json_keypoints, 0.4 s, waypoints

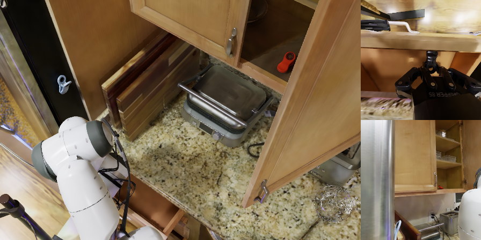R 335 317 -101, 17 -4 -99, 13 99 -2, 33. Camera -134 -256 1480, 47 25 -85, 48 -88 0
{"arm": {"points": [314.7, 322.3, 17.4, 331.2, 290.9, -100.3, 338.0, 343.3, -101.4]}}

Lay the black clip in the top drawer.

{"arm": {"points": [317.6, 323.5, -8.6, 336.9, 310.4, -126.7, 339.7, 330.2, -126.8]}}
